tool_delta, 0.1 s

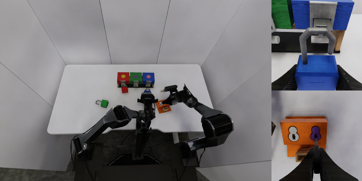R 250 899 436, -7 95 29, 97 0 25, 7. L 105 954 523, 4 39 92, 100 -3 -3, 48. Camera 1003, 2 86 50, 100 -2 0

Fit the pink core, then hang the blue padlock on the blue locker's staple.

R500500500500500500493 L518493507503506501457
